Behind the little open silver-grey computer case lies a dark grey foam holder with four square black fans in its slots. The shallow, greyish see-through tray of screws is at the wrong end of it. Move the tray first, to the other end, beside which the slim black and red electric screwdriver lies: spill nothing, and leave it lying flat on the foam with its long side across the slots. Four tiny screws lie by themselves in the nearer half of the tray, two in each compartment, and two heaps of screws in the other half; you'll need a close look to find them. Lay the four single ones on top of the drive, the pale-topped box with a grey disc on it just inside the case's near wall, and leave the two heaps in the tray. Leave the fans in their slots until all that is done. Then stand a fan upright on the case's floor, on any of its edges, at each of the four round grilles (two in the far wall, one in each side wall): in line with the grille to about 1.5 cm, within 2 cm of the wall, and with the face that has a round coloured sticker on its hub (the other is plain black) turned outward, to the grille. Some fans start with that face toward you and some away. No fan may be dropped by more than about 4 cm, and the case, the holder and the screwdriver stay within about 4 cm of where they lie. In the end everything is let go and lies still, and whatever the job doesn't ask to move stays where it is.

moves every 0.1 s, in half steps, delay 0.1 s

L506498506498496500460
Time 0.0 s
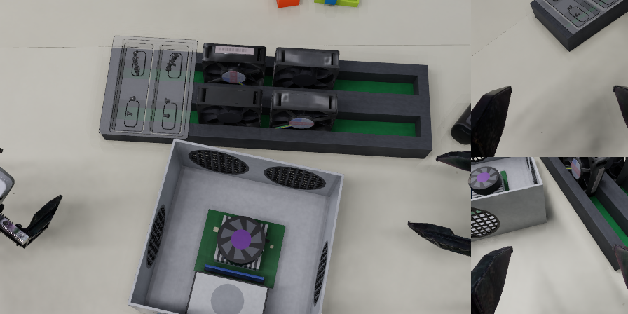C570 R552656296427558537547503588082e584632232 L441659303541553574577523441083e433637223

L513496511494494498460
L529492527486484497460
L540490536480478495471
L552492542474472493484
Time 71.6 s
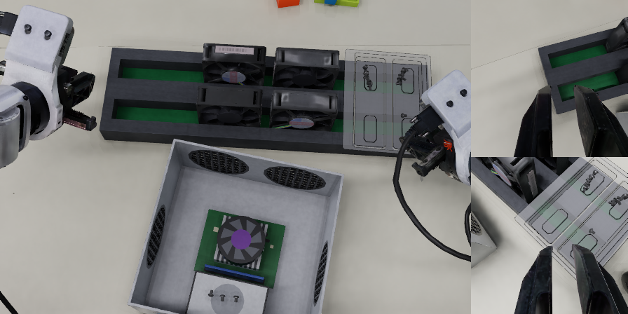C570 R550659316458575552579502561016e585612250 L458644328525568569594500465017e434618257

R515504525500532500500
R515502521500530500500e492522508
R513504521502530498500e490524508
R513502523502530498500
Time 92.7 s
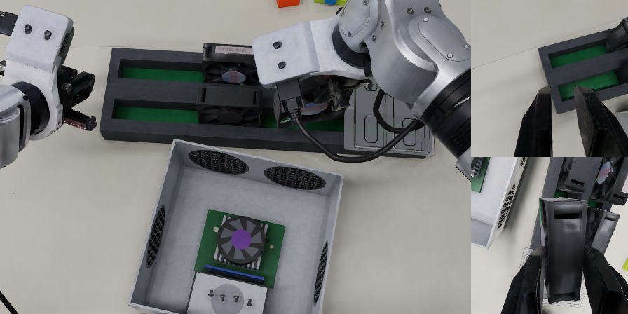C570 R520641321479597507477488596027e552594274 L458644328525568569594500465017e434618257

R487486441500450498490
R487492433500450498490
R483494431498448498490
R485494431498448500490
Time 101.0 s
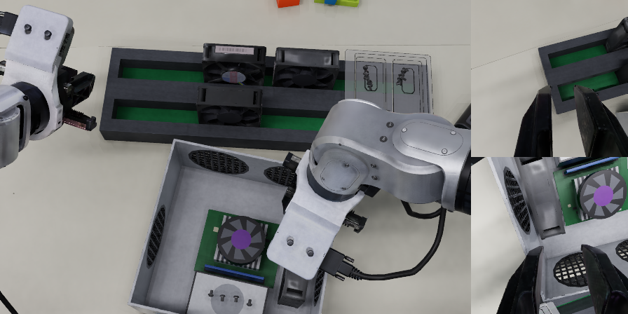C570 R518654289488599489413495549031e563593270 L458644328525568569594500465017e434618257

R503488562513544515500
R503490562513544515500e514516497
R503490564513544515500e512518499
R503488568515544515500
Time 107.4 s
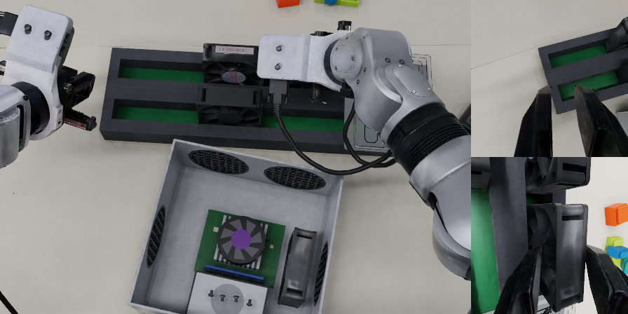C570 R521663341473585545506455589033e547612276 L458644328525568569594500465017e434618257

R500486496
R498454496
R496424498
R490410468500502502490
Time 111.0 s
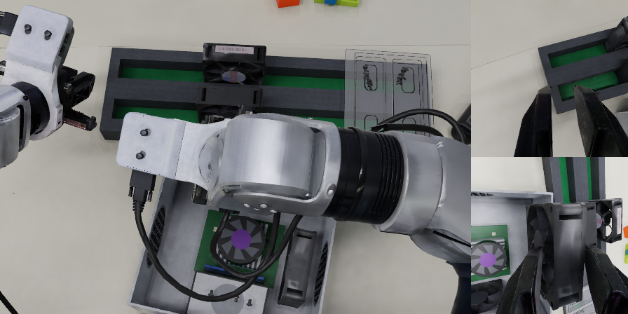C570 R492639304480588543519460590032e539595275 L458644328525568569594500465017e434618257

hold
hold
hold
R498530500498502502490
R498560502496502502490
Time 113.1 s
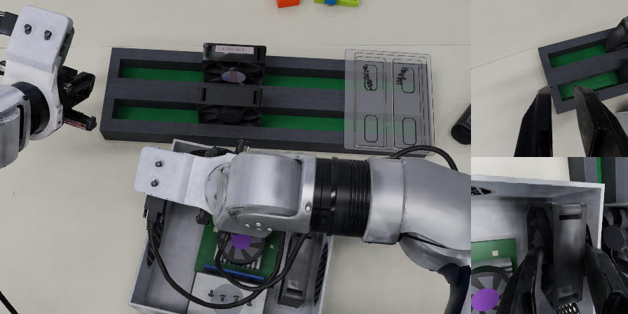C570 R492663304479588542521462590032e540608276 L458644328525568569594500465017e434618257

R500508498
R502508498
R502506498
R502506496
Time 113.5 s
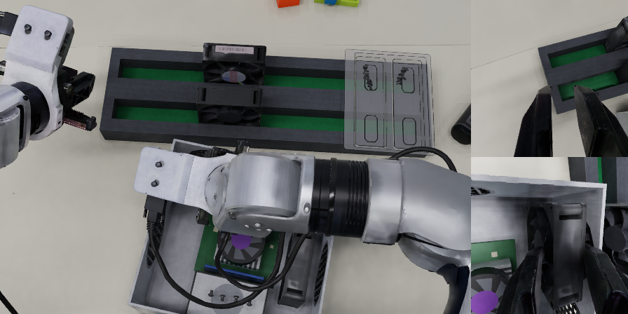C570 R492663305479588542521462590032e540608276 L458644328525568569594500465017e434618257

R502504498
hold
hold
hold
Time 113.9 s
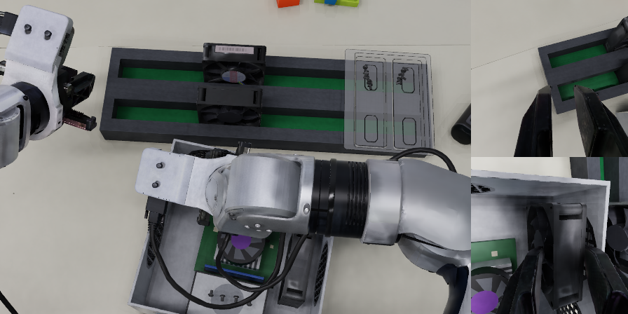C570 R492664304479588542521462590032e540608276 L458644328525568569594500465017e434618257

hold
R500500500500500502514 L500500500500500500529
R500500500500500502507 L500500500500500500529
L500500500500500500517
hold
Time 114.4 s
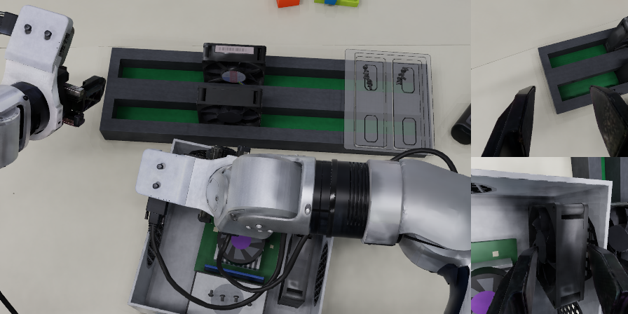C570 R492664304479588542521462590039e540608276 L458644328525568569594500465045e434618257

hold
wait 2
R500490498 L506502502500504502500
R502482496 L510502502498510504500
R508460490 L524504501498522510500
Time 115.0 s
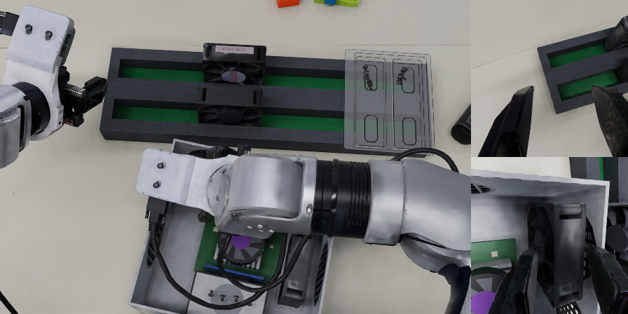C570 R492663304478588542521462590038e541608276 L458644328526568568593500464046e434617257

R513440485 L530506501497530516500
R533448488492498502500 L534510498495536520500
R552466489486494507500 L538512498495540522500
R564480497484492509500 L540516498493542522500
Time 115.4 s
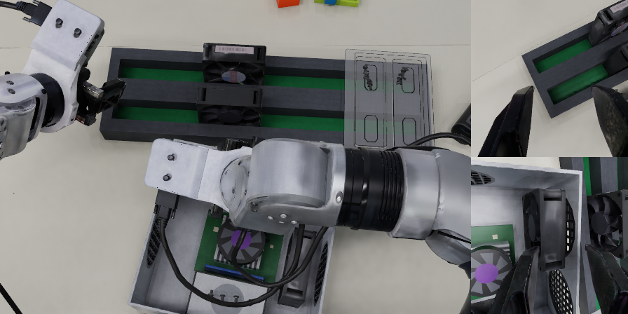C570 R497655304478589541522464591038e546603276 L465644328533572561584507447046e435614260

R562484499486490509500 L538516498493542522500
R560490499484490509500 L536516498493540522500
R564494501484490509500 L534516498495540522500
R566494503484490509500 L536516500495540522500
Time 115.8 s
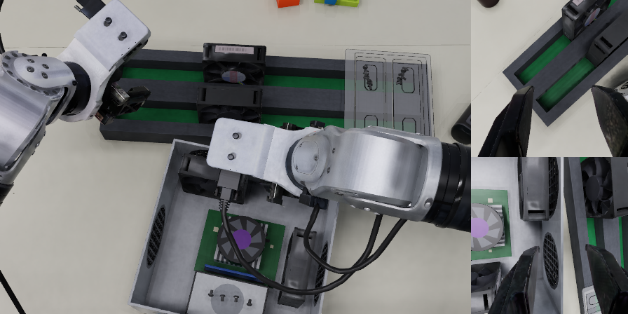C570 R510652304472590532522474594038e560599273 L473646327539578549566514426046e439611264

R566494503484490509500 L538514502495542522500
R566494503484490509500 L540512502495542522500
R566494503484490509500 L538512502495540522500
R568492505484492509500 L538512502495540522500
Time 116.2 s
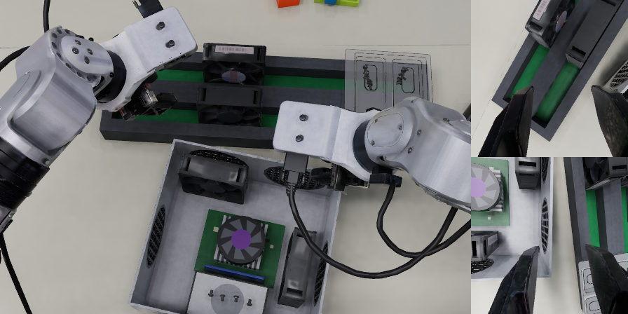C570 R523650305465591522519484597038e571597266 L482648326541584536542518411046e444608269

R570492507484492509500 L540510502497540522500
R566492507486494507500 L538508502497538520500
R556494507488494507500 L530508503497532518500
R546494506490496504500 L522504505499526514500
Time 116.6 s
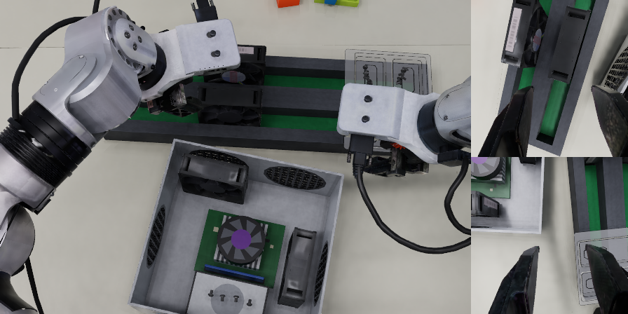C570 R535649306460591513516493598038e576596261 L490650325539589523516518403046e451607273

R530498505494498504500 L510502506500514510500
R526498503494498502500 L510500506500512508500
R524498503494498502500 L512498503500512508500
R526496505496500502500 L514498505500514508500
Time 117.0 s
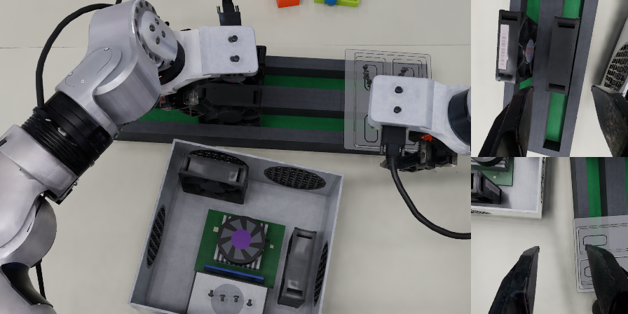C570 R540648307457590508514498599038e578597260 L493651325537591518505517402046e455606275

R522498503496500504500 L508498506500510508500
R520498503 L508498506500510506500
R518498503496500502500 L508496504502508506500
R520496503496500502500 L508496504502508506500
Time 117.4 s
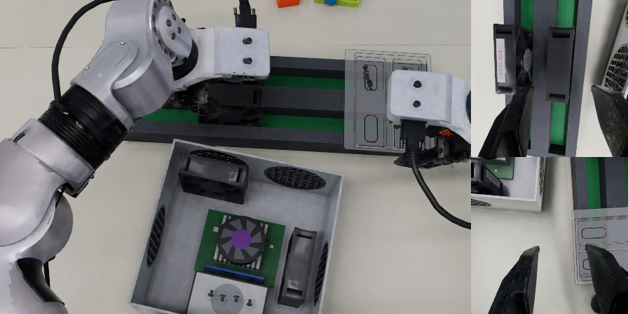C570 R544647307456589506513500599038e578597259 L495652325535593514497516401046e458606276

R518498503 L508496504502508506500
R510500502 L504496504502506504500
R506500500 L500496506
L498496504
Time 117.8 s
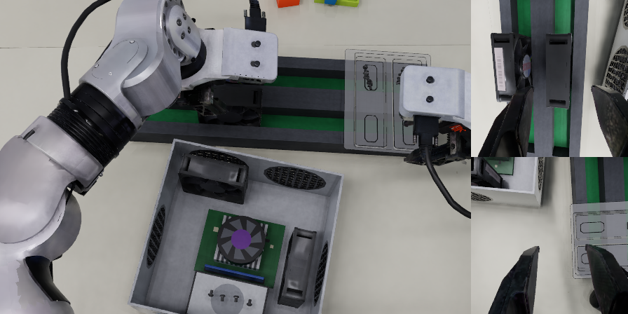C570 R546647308455589505512501599038e578598259 L497652325534593513493516402046e460606277

L496496506
L498496504
L498496504
L500496502
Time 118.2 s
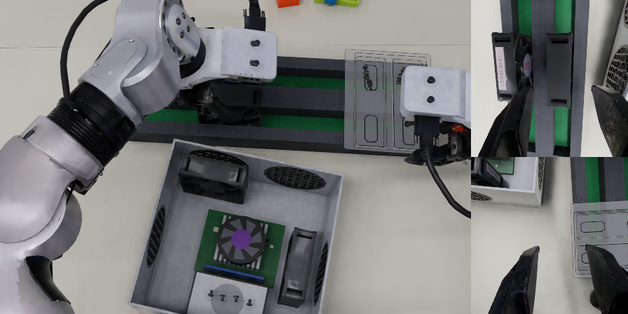C570 R546647308455589505512501599038e578598259 L496652325534593513493516402046e460606277

hold
hold
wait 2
L504518502
L506534504498498500500
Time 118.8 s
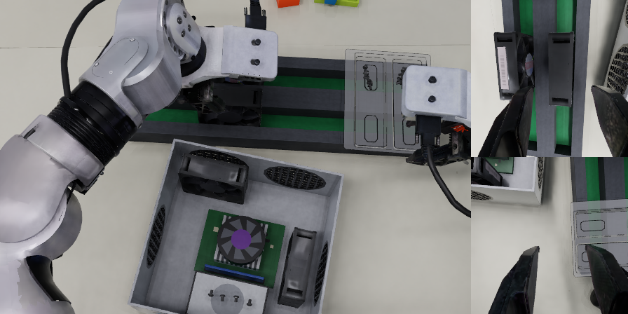C570 R547647308455589505513501599038e578598259 L497652326533593513492517402046e460606277

L506540506
L502536506
L502528506
L504524504
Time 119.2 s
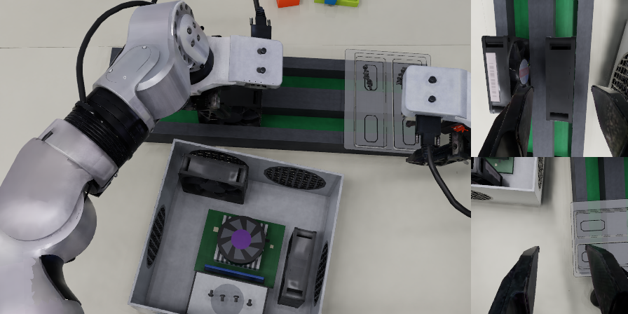C570 R547647308455589505513501599038e578598259 L498657326533593513493516401046e462609277

L504522504
L502520502
L500520504
L502520504
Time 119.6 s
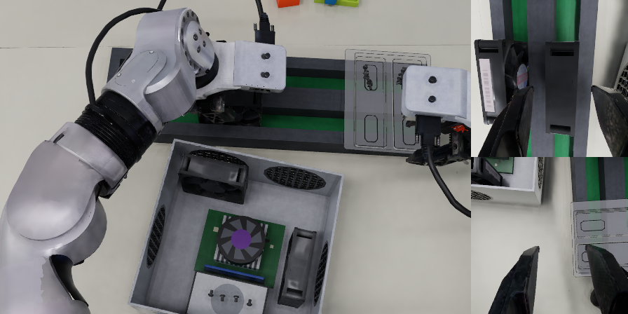C570 R547647308455589505513501599038e578598259 L499660327534593513493516402046e464610278

L502516502
L498510500
L496508500
L496506500
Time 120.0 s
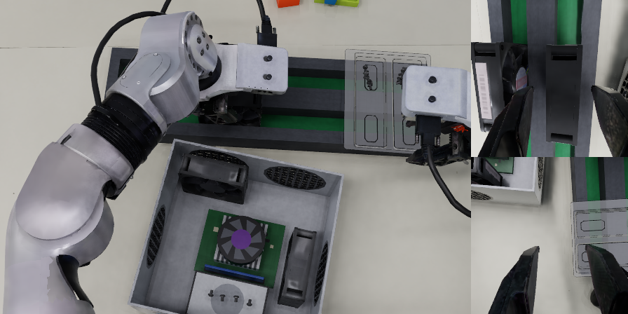C570 R547647308455589505513501599038e578598259 L500662327534593513494516402046e465611278

L496506500
L498506498
L498504500
hold
hold
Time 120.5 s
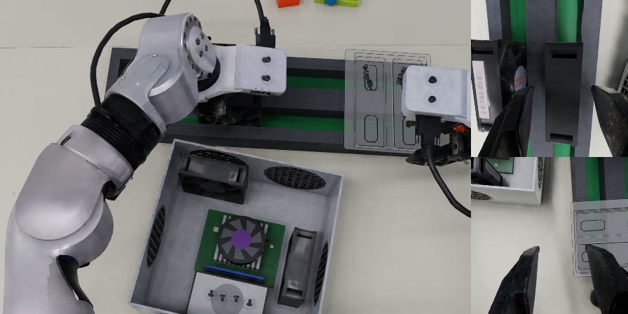C570 R547647308455589505513501599038e578598259 L499663327533593513494516402046e465612278

hold
L502500500500498500460
L502500500500498500460
L500500498500500500468
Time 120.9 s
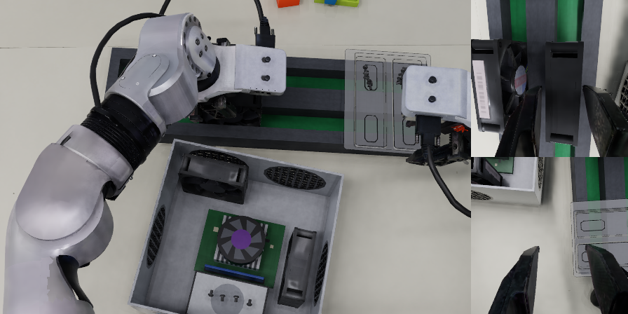C570 R547647308455589505513501599038e578598259 L499663327533593513494516402030e465612278

L500500500500500500473
L500500500500500500473
L500500500500498500473
L502494498
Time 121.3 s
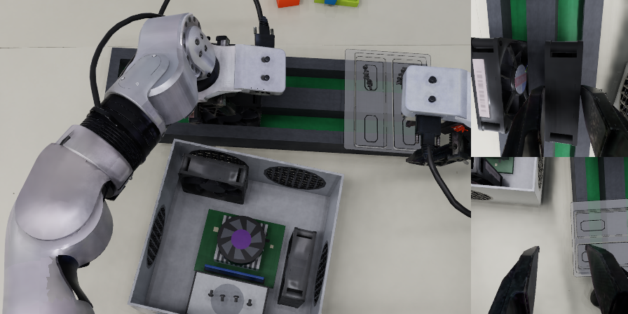C570 R547647308455589505513501599038e578598259 L499663327533593514494516402027e465612278

L500486500
L500456500
L500428502
L501402488502508500490
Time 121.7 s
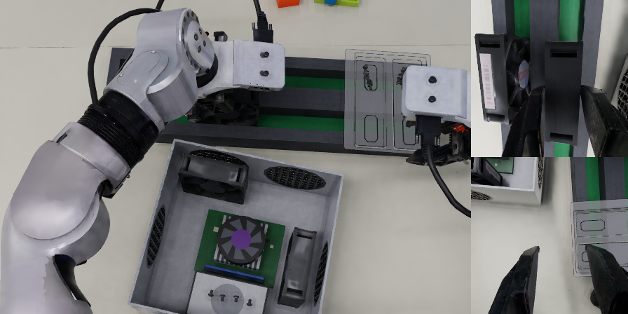C570 R547647308455589505513501599038e578598259 L498659327532594514495516401027e464609277

L503392474502512500490
L518414451500516498490
L537442436498518498490
L541462434498516498490
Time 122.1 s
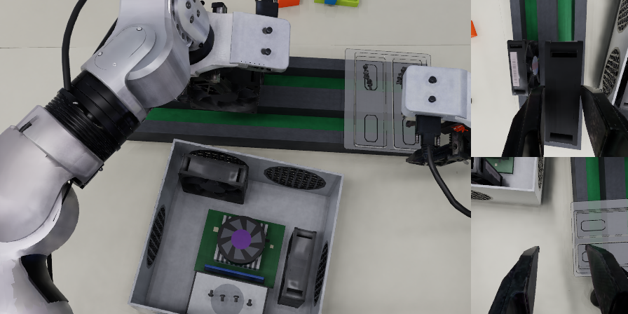C570 R547647308455589505513501599038e578598259 L499643323532594514489519402027e460601276

L549476434500512498490
L553488433500508496490
L553494437502508496490
L538492456502506496490
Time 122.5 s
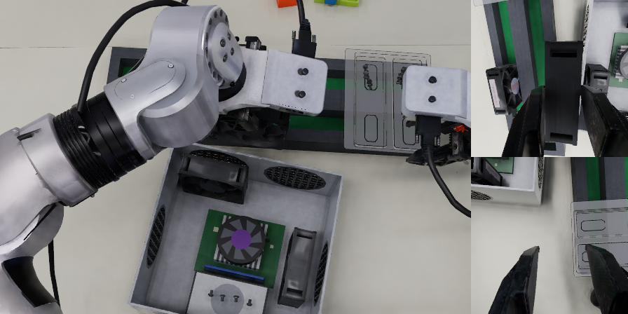C570 R547647308455589505513501599038e578598259 L507640311533594511482517403027e458598275

L532492464
L531492468502504498490
L531492470
L527492475
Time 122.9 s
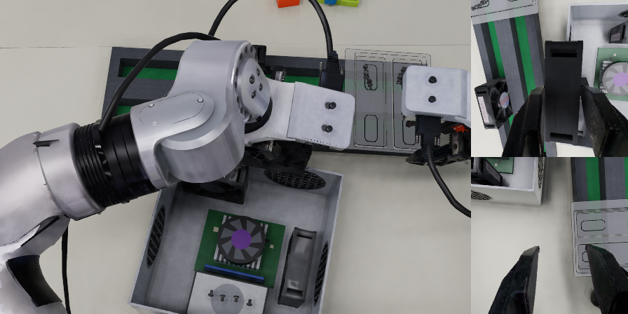C570 R547647308455589505513501599038e578598259 L512640304533594510480517404027e460598276

L521492481
L517492485502502496490
L515492487
L515492487
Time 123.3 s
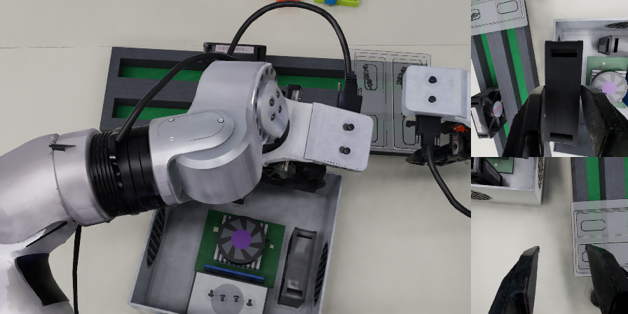C570 R547647308455589505513501599038e578598259 L515641300533594509478517404027e461598276

L515494487
L515494487502502498490
L512494491
L508492498
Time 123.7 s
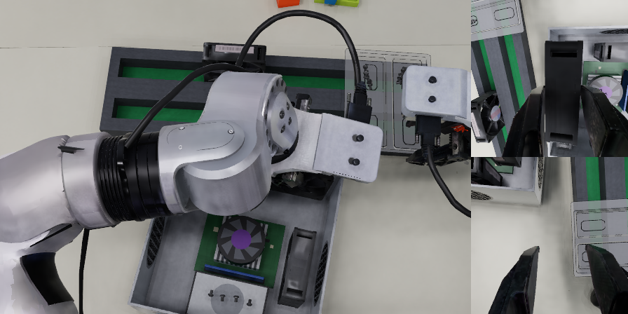C570 R547647308455589505513501599038e578598259 L516641298533594509478517404027e462599277

L506492500
L506492500
L506492502
L506492502
L506494502
